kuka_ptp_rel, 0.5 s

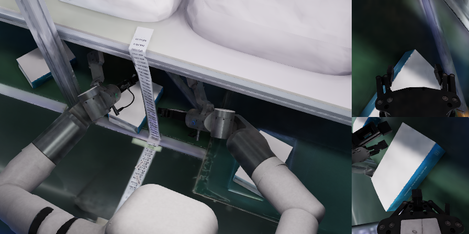R joints 65 4 -91 -56 111 29 3, 488 212 38, 16 81 -56, 52 -55 -65, 0. L joints -13 49 19 -101 -109 15 51, 531 345 61, 72 3 -69, 50 -71 49, 70. Camera -62 -63 1279, 40 16 -90, 38 -93 0

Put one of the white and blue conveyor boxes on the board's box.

R: PTP_REL {A1 0.85, A2 5.14, A3 0.72, A4 -6.42, A5 1.04, A6 0.59, A7 -1.74}
L: PTP_REL {A1 -10.10, A2 -0.32, A3 6.48, A4 6.08, A5 1.71, A6 14.02, A7 -1.24}
